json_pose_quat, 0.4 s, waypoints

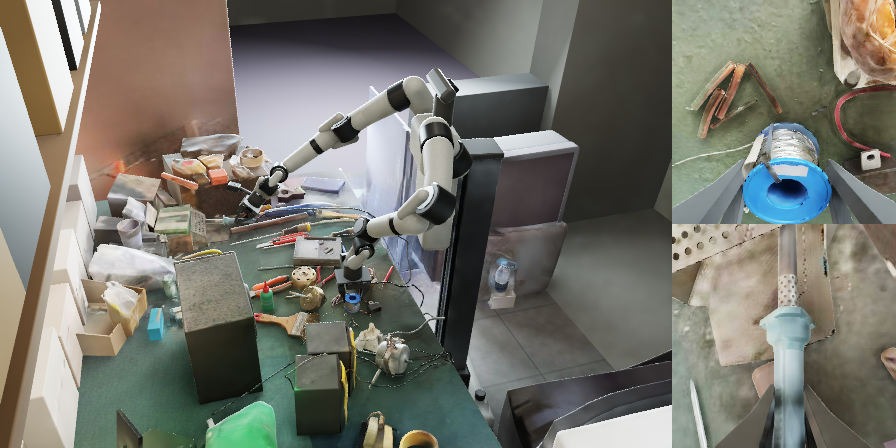R 633 -223 43, 66 6 -75, -16 -96 -21, 16. L 275 230 38, 0 1 -100, -100 -6 0, 48. Camera 461 1584 1244, -8 -82 -56, -99 10 0
{"right": {"position": [0.633, -0.223, 0.043], "rotation": [0.073, -0.928, 0.111, -0.347], "gripper": 0.016}, "left": {"position": [0.275, 0.230, 0.038], "rotation": [0.004, -0.727, 0.687, 0.002], "gripper": 0.048}}

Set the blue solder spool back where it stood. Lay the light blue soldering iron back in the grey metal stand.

{"right": {"position": [0.629, -0.225, 0.030], "rotation": [0.070, -0.925, 0.111, -0.356], "gripper": 0.042}, "left": {"position": [0.276, 0.228, 0.061], "rotation": [0.000, -0.724, 0.690, -0.001], "gripper": 0.065}}
